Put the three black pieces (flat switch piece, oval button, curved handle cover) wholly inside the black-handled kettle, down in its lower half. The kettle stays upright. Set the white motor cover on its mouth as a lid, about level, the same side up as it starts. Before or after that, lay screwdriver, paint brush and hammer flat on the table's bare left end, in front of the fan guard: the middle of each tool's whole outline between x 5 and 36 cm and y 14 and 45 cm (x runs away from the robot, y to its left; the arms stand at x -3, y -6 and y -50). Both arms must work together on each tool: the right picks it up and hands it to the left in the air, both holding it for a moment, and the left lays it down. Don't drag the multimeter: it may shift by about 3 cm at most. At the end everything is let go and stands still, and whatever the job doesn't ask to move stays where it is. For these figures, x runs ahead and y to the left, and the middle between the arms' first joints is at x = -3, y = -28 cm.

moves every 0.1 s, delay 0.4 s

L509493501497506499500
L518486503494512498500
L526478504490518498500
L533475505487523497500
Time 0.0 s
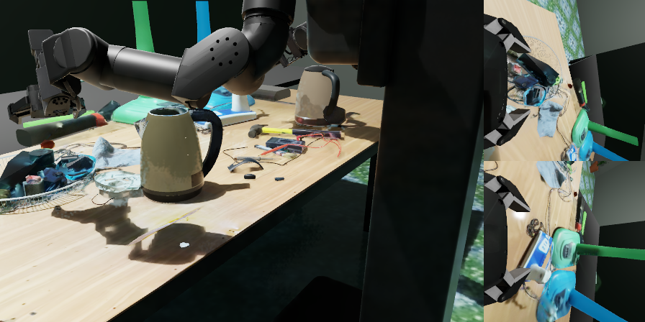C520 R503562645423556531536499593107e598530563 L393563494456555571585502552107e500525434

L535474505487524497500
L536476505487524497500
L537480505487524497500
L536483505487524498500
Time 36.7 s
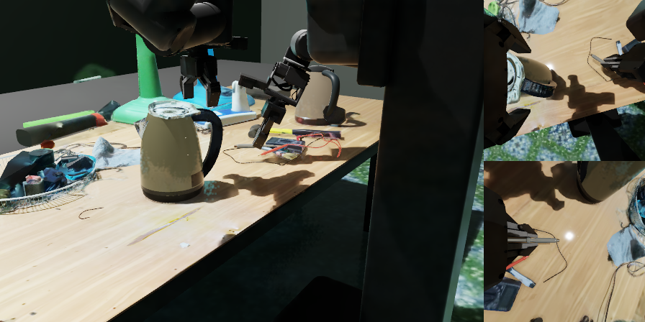C520 R511593558458591496496502600012e608527564 L478559512501600499557499418106e469504432

R462459494498475507490 L479472507513486492500
R462460495498475508490 L480472506512486491500
R465464497498475508490 L480474505512486491500e510497482
R468467497498476507490 L481476505512486491500e514502484
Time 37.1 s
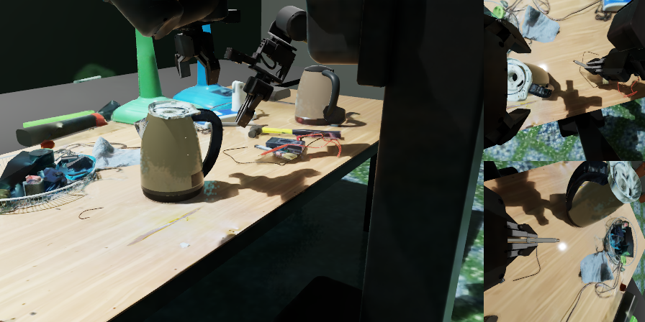C520 R497577553455586475461507592012e596525583 L475547516510599514567503426106e466499430

R472471498498476506490 L482479505512486491500
R473473497498476507490 L483482506512485491500
R467469498499481506490 L476485507511486491500
R461464495500485504490 L470486509511487491500
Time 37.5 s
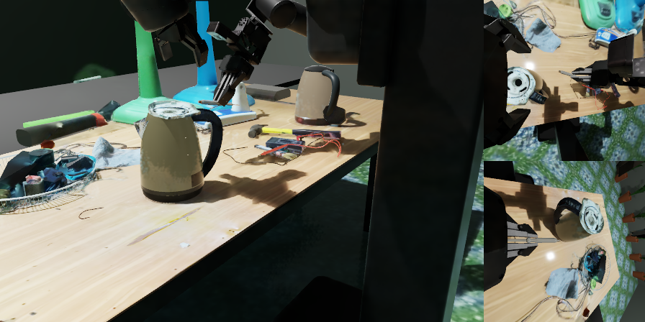C520 R484562549460579454430506572013e581516600 L468537518520592533580504441106e471499423

R462468487499487505490 L479500513508491494500
R469478482499488504490 L491514515505495496500
R481491482500494501490 L501522516502498498500
R487495483 L505523515
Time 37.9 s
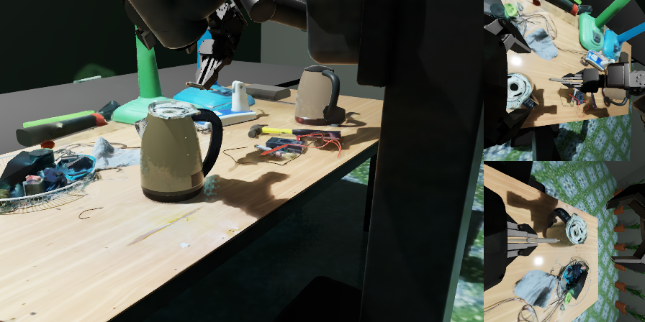C520 R472549546470575441412503548013e567507607 L459530521523583552590502457106e477505422

R495499490 L506517512
R498499496 L504512509
L501505505
L500501503
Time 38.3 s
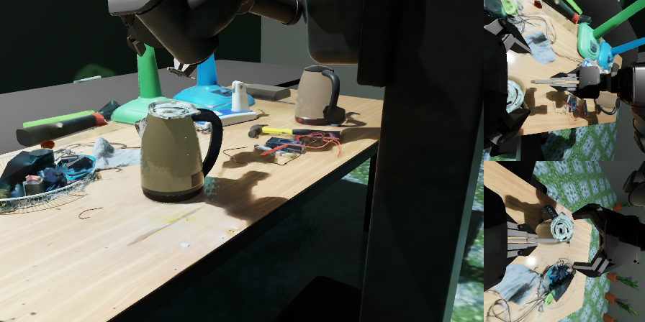C520 R463544539474573437408501539013e555504605 L458537527522580556593501462106e480510425

hold
hold
hold
hold
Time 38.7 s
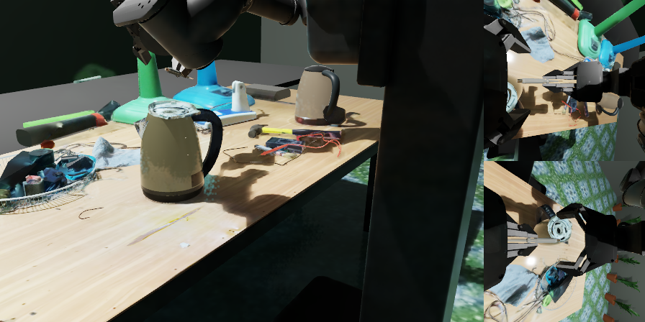C520 R463543538474573437408501539013e554504604 L459540529523579556592500462106e481512427

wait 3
L500500500500500500460
L500500500500500500460
L500500500500500500460
L500500500500500500460
L500500500500500500460
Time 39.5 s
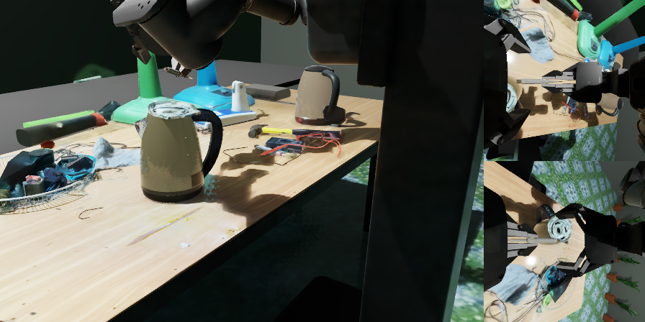C520 R462543538474573437408500539013e554504604 L459540530523579556592501462098e481512427

L500500500500500500460
L500500500500500500463
L500500500500500500476
L500500500500500500489
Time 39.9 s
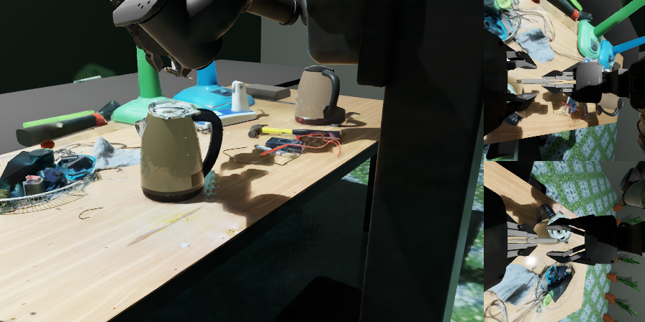C520 R462543538474573437408500539013e554504604 L459540530523579556592501462037e481512427

L500500500500500500489
L500500500500500500489
hold
hold
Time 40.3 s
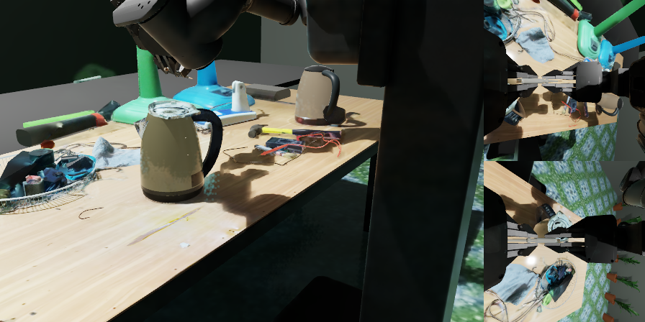C520 R462543538474573437408500539012e554504604 L459540530523579556592501462012e481512427

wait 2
R501500500500500500524
R501499500500500500524
R506495513500500500520 L493498485
R512491527500500500505 L486497470
R518490542502498501500 L473499453502491500490
R523491547503495502500 L465501443504483500490
R529510544505492502500 L463505436505479500490
R533529536508489502500 L463508436505479500490
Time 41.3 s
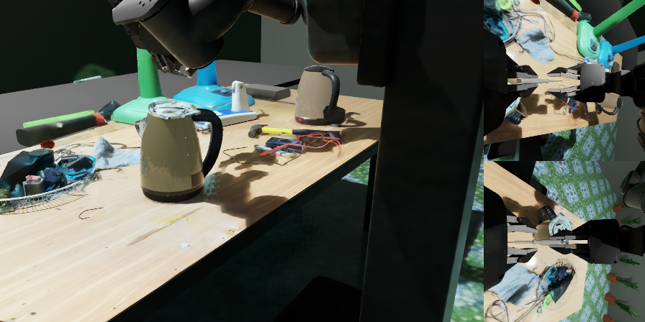C520 R465542543474573437408501538035e558503607 L456539525523579557592501461012e485511423

R531536525510485500500 L470521437505478500490
R525531520511482501500 L477531440505478500490
R521528519512481502500 L487544443506478499490
R522531521513481502500 L492551446506477499490
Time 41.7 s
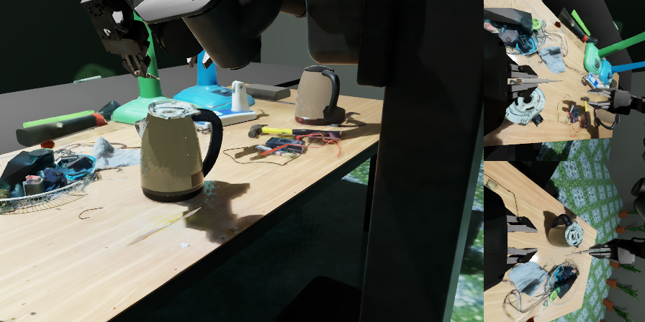C520 R476544559479577439404495526035e568498615 L441540501506574566599504486012e502511413

R524534522513480502500 L499558450506477499490
R526536524512480502500 L502559455505479499490
R528538525512480502500 L504561456505480499490
R529539526513480502500 L504560457506480499490e516503510
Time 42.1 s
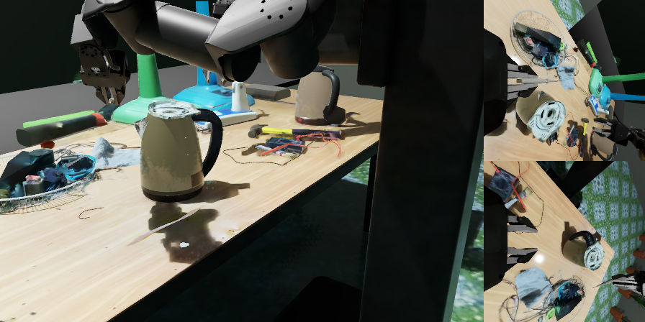C520 R486557567493586450401490497035e572496617 L434555479483568572598505518012e523515414

R528539525513480502500 L504556461506482499490e507502505
R528538525512480501500 L505552464504484499490
R528537524512481501500 L504543474504487499490
R527536524512481502500e505505498 L502534482503490499490
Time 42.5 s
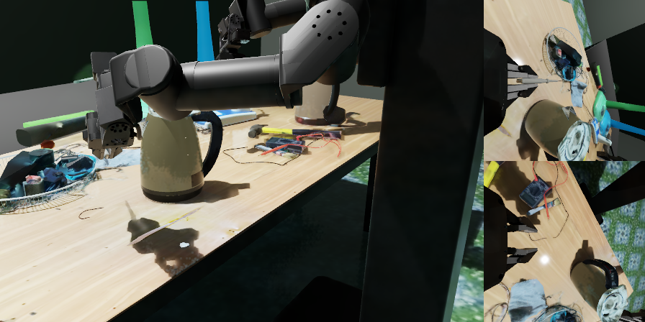C520 R496572576502594466407489465035e573495618 L433579462461561569588504547012e536518420

R523531519509484502500 L499528488502495500490e484502498
R520526514507487501500 L499526493e479501494
R514517510505491500500 L501524496
R510511506503495500500 L500520499
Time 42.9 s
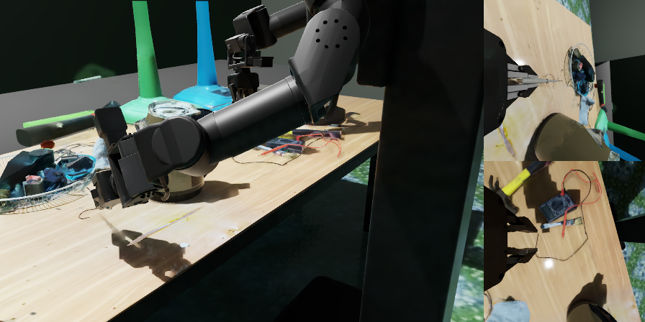C520 R507587587506599485422495437035e574495618 L435597450449558563578500562012e535520423

R504506503 L499510500
R503503501 L499502500
R501501500
hold
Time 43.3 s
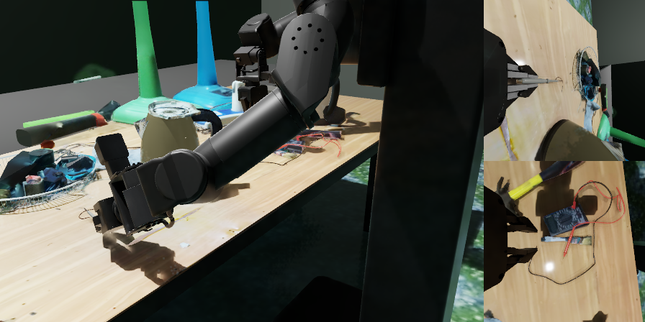C520 R512594591506600494432500427035e575497618 L435606448448557563577500564012e529522424

hold
R503510498 L500499500500500500524
R505519496500501500500 L500499500500500500524
R506522495 L501487499500500500519
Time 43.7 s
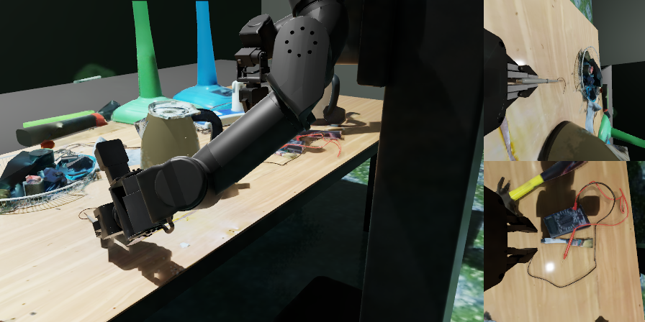C520 R513595591506600494432500427035e575497617 L435607448448557563577500564012e528522424

R504520496499501499500 L503475497500500500505
R502518498 L504467496e520481478
R501517499 L505467496e518478476
R501514499 L505475497
